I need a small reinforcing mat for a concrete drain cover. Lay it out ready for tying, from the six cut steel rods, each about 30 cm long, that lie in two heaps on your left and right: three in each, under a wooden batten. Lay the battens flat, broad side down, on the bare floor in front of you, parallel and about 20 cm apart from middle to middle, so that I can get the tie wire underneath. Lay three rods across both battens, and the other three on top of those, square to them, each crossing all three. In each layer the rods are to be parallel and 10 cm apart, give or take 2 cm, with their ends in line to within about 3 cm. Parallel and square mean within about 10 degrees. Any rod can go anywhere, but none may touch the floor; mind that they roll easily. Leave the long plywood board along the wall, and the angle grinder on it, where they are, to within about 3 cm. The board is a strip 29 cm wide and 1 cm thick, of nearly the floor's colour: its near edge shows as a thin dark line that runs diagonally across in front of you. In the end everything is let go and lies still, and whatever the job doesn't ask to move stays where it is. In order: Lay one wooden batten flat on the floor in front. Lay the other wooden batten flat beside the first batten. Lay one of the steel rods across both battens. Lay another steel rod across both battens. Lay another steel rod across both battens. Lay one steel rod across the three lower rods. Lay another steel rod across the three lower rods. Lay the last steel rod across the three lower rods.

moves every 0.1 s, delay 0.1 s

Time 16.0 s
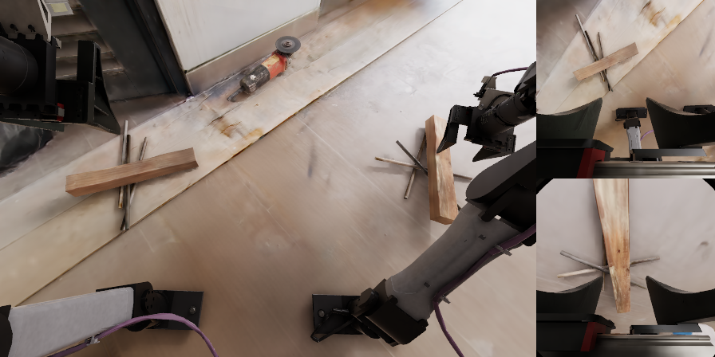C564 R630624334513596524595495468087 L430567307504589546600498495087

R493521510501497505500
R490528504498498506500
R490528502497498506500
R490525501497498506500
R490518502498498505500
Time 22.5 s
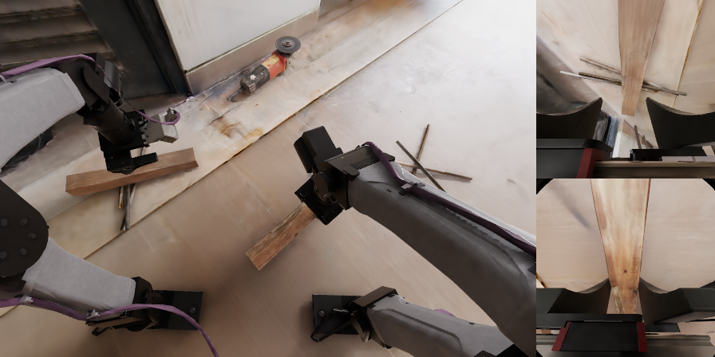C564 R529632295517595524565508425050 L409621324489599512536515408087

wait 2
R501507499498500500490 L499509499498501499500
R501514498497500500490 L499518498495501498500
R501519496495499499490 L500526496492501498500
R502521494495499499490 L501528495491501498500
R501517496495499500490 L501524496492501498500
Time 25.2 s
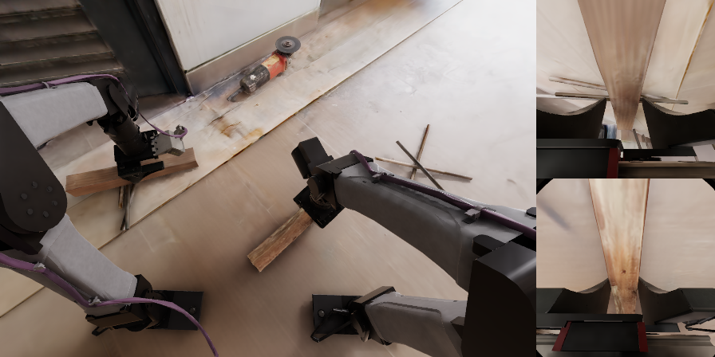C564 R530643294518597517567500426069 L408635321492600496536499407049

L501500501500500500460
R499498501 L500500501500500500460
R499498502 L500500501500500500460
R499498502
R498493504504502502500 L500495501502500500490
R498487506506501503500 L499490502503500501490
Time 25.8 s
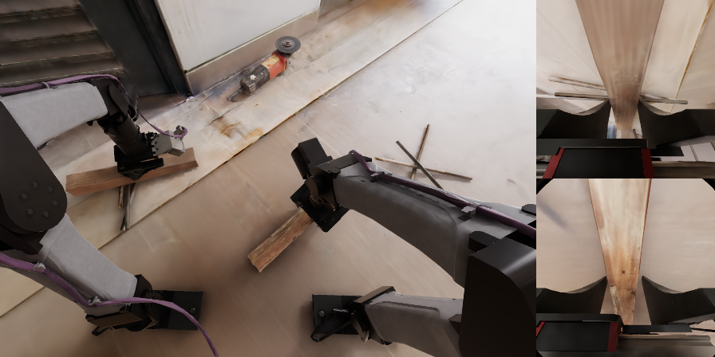C564 R530643294518597517567500426070 L408635321492600496536499407049

R496476509511500504500 L499480504506500502490
R495468512514499505500 L499471506509500503490
R497456516510493504500 L502454509510499503490
R500447520503487501500 L505439512512498503490
R516442531499479498493 L524433518512496501490
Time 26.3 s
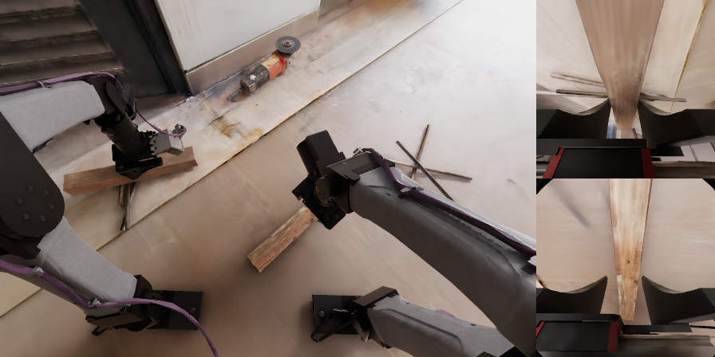C564 R530631296514596524569508428070 L409630319492600496536499407049

R531440540499472497493 L542432526515494500490
R552460534495467495489 L561445524514492499490
R563476528493462494493 L569458519513490497490
R569489523492459494489 L572468513511488496490
R571493521493457495492 L572474511509486495490
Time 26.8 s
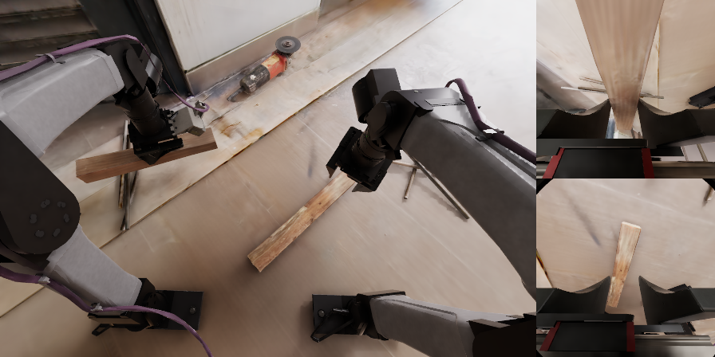C564 R551615308511597520586501449054 L432617325493600502540504408049

R573495521495457496489 L573479511508485494490
R574495522497456496493 L574485510506485494490
R574495523498456497489 L575488508504486494490
R574495523499456498492 L575488507503486494490
R574497525501457498489 L575491509503486494490
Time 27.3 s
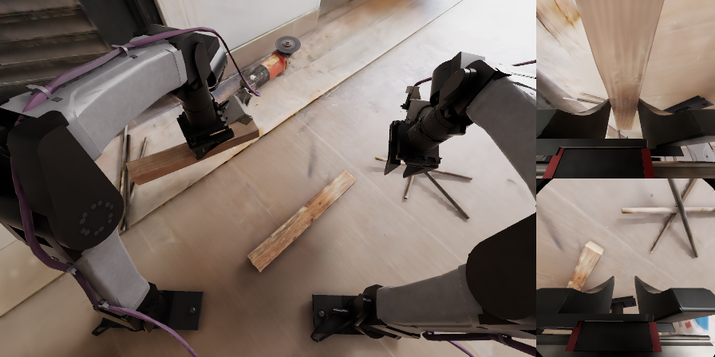C564 R584615314506599515599495490037 L462615327497600503550504413049

R574499526503457498493 L575495508503486494490
R573506525504457498492 L571506507503486495490
R572513525505457498500 L568514505502486495490
R558524522506461498500 L552521504502487496490
R546532520506464499500 L538525504502489496490
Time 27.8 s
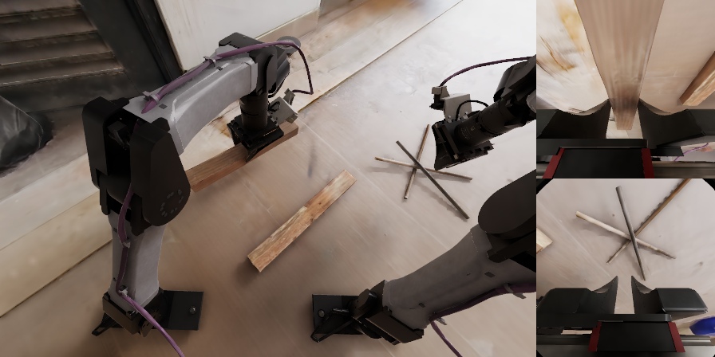C564 R614620320500598518594494532026 L489624328499600500560501420049

R526530518506472499500 L523519505503491496490
R514526516506479500500 L513514504502494497490
R504514512505487500500 L506506499501496499490
R499510505502492502500 L504501497
R498508503501495502500 L504497498
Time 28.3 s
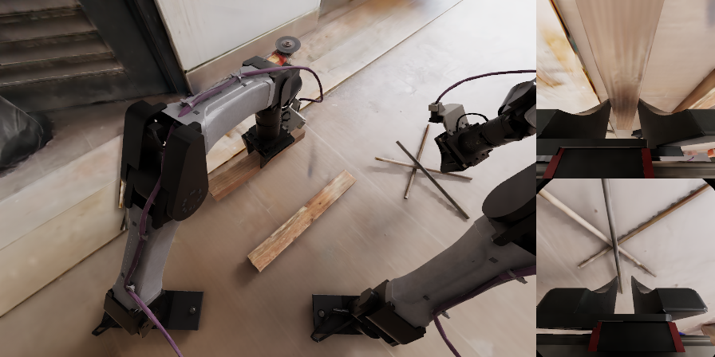C564 R622628323498597522585490552026 L493632329501600502566500425049

R499507503501497502500 L505494500
R499507502500497502500 L505494500
R499507502500498502500 L505494500
R499506502 L504494500
R500502502 L503494501
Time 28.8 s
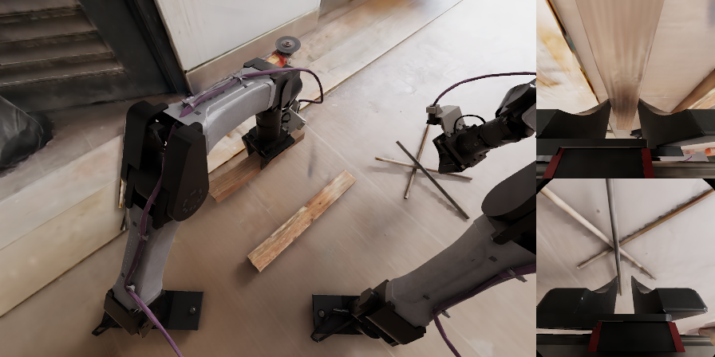C564 R621630324495597522583492554026 L494632329501600501566500425049

L502495502
L501495502
L501495502
L501495502
L501495501
R501499501 L501495501
R501499501 L501495501
L501495501
L501495501
L500495502
L500495502
L500495501
L500495502
L500496501
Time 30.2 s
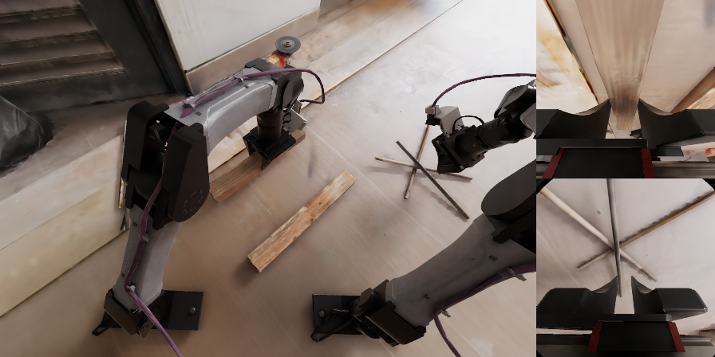C564 R621630324495597522583492555026 L494632329502600502566501425049

L500498501
hold
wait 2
R499506499499500501500 L500507500
R498513499498500502500 L500514500499500501490
R496521497496500504500 L499521498497500502490
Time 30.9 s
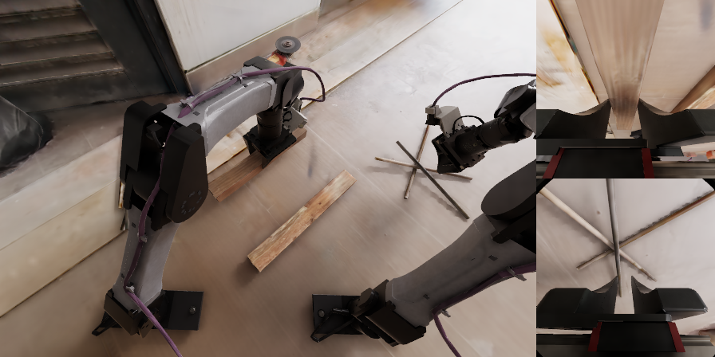C564 R621631324495597522583492555026 L495631330503600505566501425049

R494526495495499505500 L496527494495500503490
R494524495495499505500 L496530493495500503490
R494520495496500504500 L494533491493500504490
R495516496496500504500 L493534489492500505490
R495513496497500503500 L494535489492500505490
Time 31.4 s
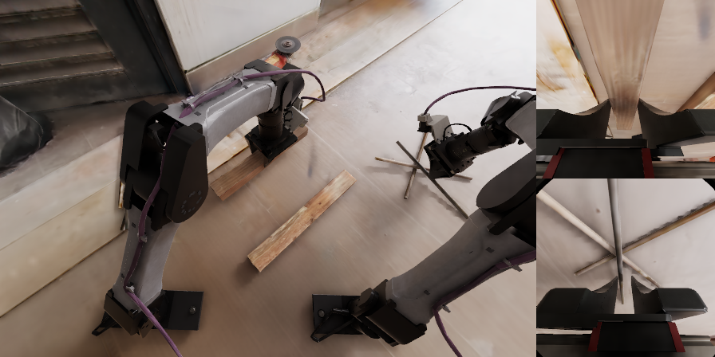C564 R621639323491598517583498555026 L496633331504600507566502425049

R496510496498499503500 L493534489492500505490
R496505497 L492534488491500505490
R496503498 L493533488491500505490
R496503498 L493532488492500505490
R496504498 L493531488492500505490
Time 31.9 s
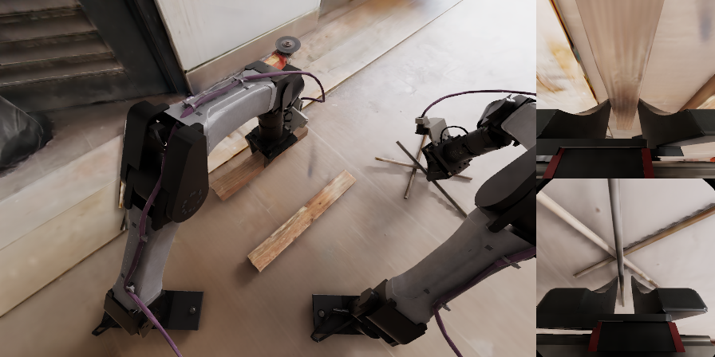C564 R620641323490598516583500555026 L496634332504600507566502425049

R496503498 L493530488492500505490
R497503498 L494526490493500504490
R497503497 L496516493495500503490
R498502498 L499506497
R499502498 L500502499
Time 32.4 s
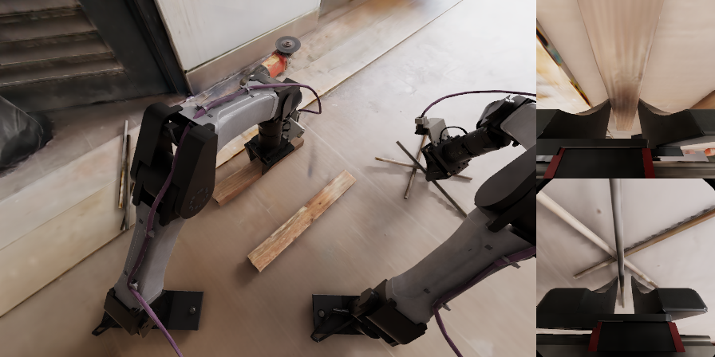C564 R620641323489598516583500556026 L494641329500600500566500425049

R499502498 L500502499
R499501498 L500502499
R499501498 L500502499
R499501498 L500502500
R499501498 L500502500
L500502500
L501502500
L500502500
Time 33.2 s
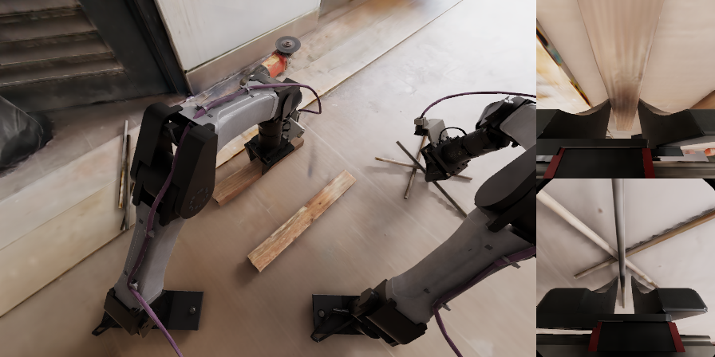C564 R620642323488598516583501556026 L494641329500600500566500425049

L500502500
R500499500500501499474 L501502500500501500523
R500499500500501499474 L500502500500500500523
R500499500500501500490 L500502500500500500520
R500499500500501499491 L501497500
R501499501500501499491 L501494501
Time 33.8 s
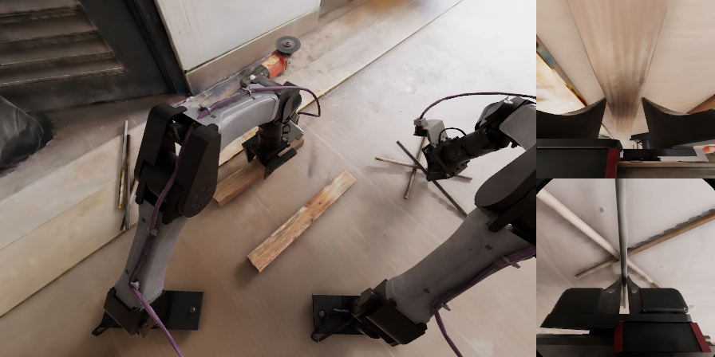C564 R619642322488598515583502556010 L494643328499600499566499425071

R501499500500501500491 L501494501
L501494501
R501493502501500499491 L501489502502500498500
R502488502502500498491 L502483503504500498500
R503478504504501496491 L503472505506500496500
R505468506506501494491 L505460507509500494500
R504449509507500494491 L501442510509495494500
R503432513507500493491 L496431510508490494500
R487423519507499492491 L475433512508483494492
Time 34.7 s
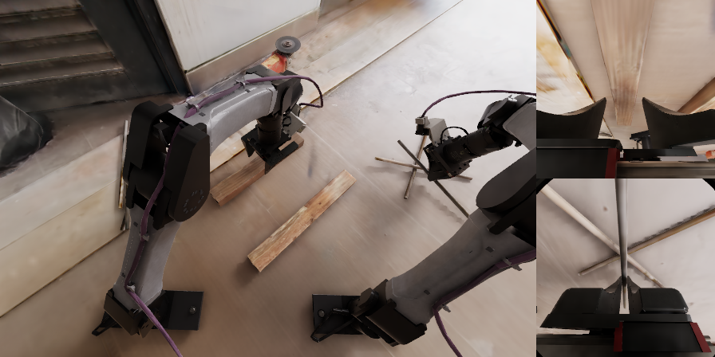C564 R618636320486598513583505555010 L495631329502600502568501426071

R473420524508498491491 L456439513509478494492
R449434522506497493491 L432454509508474495487
R436450520506496494491 L420471501506473496492
R430467513504498496491 L418488494504474498487
R427479505501499498491 L420495492503475498491
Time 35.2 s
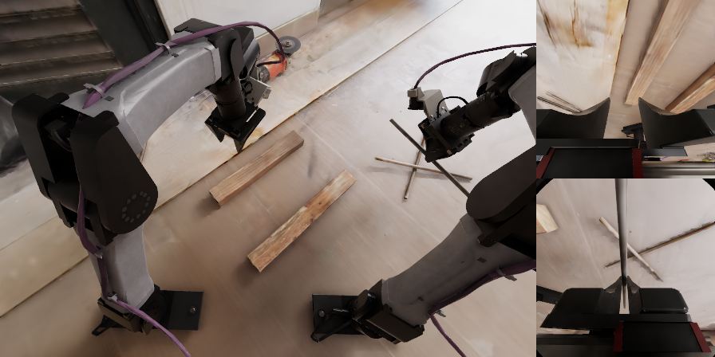C564 R598618326490598515580499560010 L470615332505599513587502451052

R428484504 L422496491503476498487
R428485504502501497491 L421494491504476499492
R428483504502501497491 L422494491505476499487
R428482504502501498491 L422494491505476499491
R428485504503501498491 L422496491505476500486
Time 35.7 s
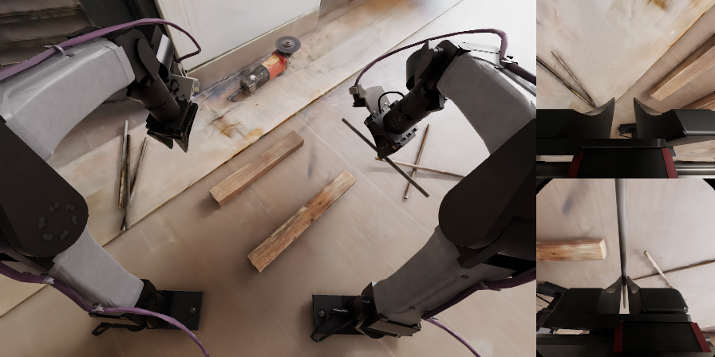C564 R566618327489599509577503564010 L437615330501598518599502484031

R427487502503502498491 L422499491505477500491
R429492502503502498491 L424506490504478501491
R430496503503502498491 L425511489504478501500
R442506504503502498491 L439522490503481500500
R452516506503502498491 L452532491502483499500
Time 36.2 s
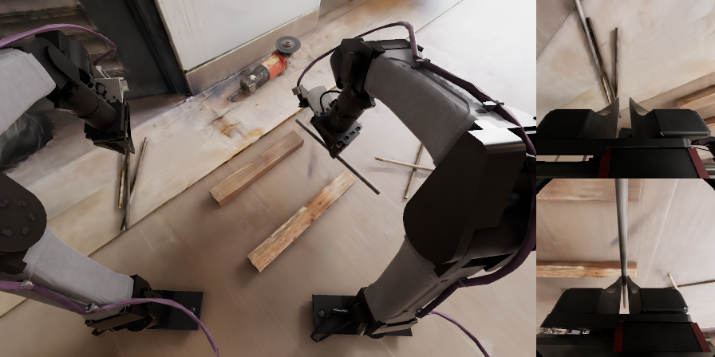C564 R536619327489599508574502567010 L405618328493597525598503518019

R471522505502503498491 L473537491500488498500
R485524500500503498491 L487538491498492497500
R494514500500502498491 L496527492497496497500
R497505502 L498517494497497498500
R497499504 L497510495498498499500
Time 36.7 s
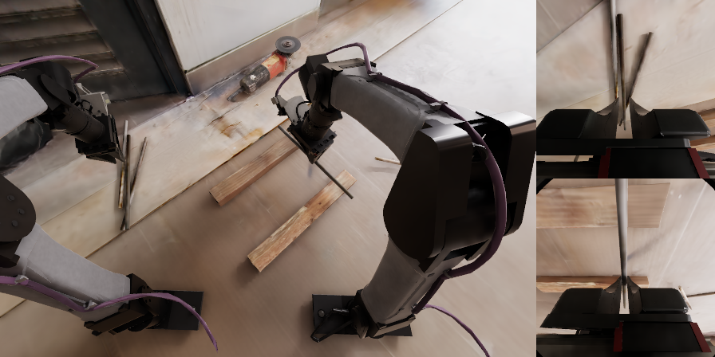C564 R530627327490599508576502565010 L399627328491596526596502527019

R496498504 L497509495498498499500
R496498504 L497509495498498499500
R496498504 L497509495498498499500
R497499504 L497508495
R498498504 L498505497
